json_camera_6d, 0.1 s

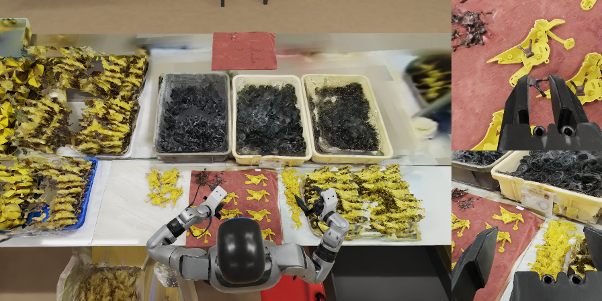R 304 159 1010, -46 -58 68, 89 -36 29, 84. L -22 226 1142, 46 -9 89, 76 56 -34, 19. Camera 1148, -1 -50 -87
{"right": {"position": [0.304, 0.159, 1.010], "rotation": [-0.075, -0.735, -0.674, 0.887, -0.359, 0.292], "gripper": 0.084}, "left": {"position": [-0.022, 0.226, 1.142], "rotation": [0.464, -0.827, -0.318, 0.760, 0.556, -0.337], "gripper": 0.019}}

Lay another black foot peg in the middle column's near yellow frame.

{"right": {"position": [0.304, 0.159, 1.010], "rotation": [-0.075, -0.734, -0.675, 0.886, -0.359, 0.292], "gripper": 0.084}, "left": {"position": [-0.014, 0.252, 1.120], "rotation": [0.519, -0.782, -0.345, 0.690, 0.621, -0.372], "gripper": 0.013}}
